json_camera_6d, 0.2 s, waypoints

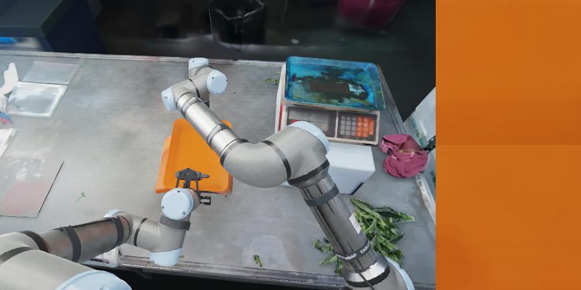R -72 -29 1113, 0 88 47, -100 -3 6, 49. L -88 198 962, 5 17 98, 100 4 -6, 48. Camera 956, -3 -56 -83
{"right": {"position": [-0.072, -0.029, 1.113], "rotation": [-0.068, 0.474, -0.878, -0.998, -0.035, 0.059], "gripper": 0.049}, "left": {"position": [-0.088, 0.198, 0.962], "rotation": [0.051, -0.985, 0.165, 0.997, 0.042, -0.060], "gripper": 0.048}}

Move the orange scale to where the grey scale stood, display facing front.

{"right": {"position": [-0.054, -0.037, 1.109], "rotation": [-0.191, 0.448, -0.873, -0.979, -0.147, 0.138], "gripper": 0.049}, "left": {"position": [-0.105, 0.175, 0.962], "rotation": [0.173, -0.976, 0.134, 0.978, 0.154, -0.141], "gripper": 0.049}}
